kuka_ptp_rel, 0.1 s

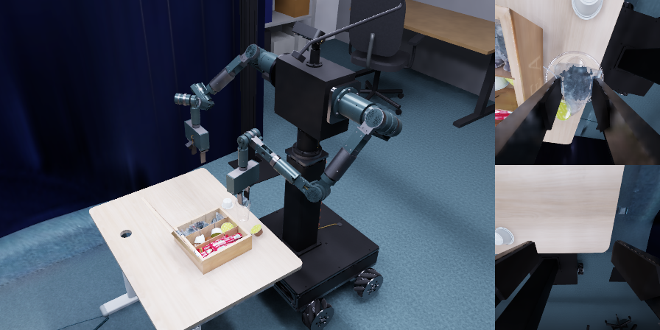R joints -51 64 58 -104 47 121 42, 424 -276 158, 0 0 -100, -1 -100 0, 79. L joints -122 -100 156 -91 -27 112 3, 396 61 112, 0 1 -100, -97 -23 0, 31. Camera 1211 1300 1300, -46 -68 -56, -83 56 0

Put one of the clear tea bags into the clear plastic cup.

R: GRIP(80.0)
L: PTP_REL {A1 0.65, A2 -0.52, A3 -0.60, A4 0.11, A5 1.19, A6 0.55, A7 0.78}
L: GRIP(28.8)
